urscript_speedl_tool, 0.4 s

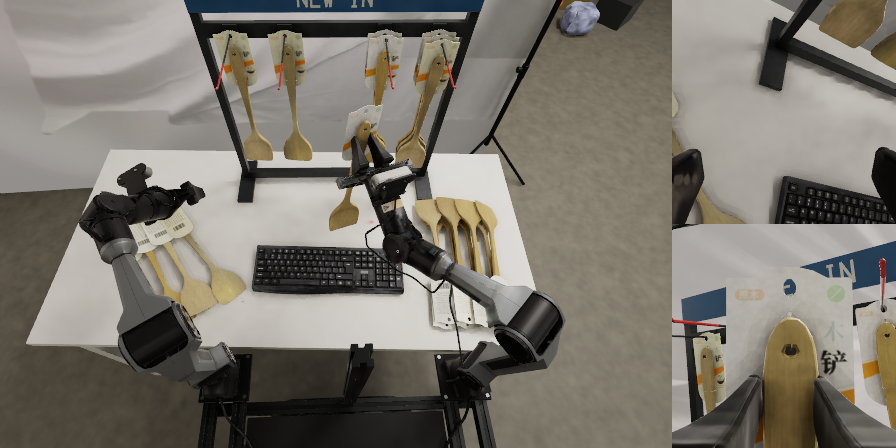R 58 550 522, -34 -40 85, 90 12 41, 27. L -364 720 492, 23 74 63, 89 -42 16, 99. Camera 1016, 0 86 51, 100 0 0

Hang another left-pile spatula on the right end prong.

speedl(in_tool([0.014, 0.048, 0.008, -0.35, -0.01, -0.31]), a=5) # right
rq_move(255) # right
speedl(in_tool([0.034, -0.122, 0.035, 0.37, -0.11, -0.15]), a=5) # left
rq_move(0) # left
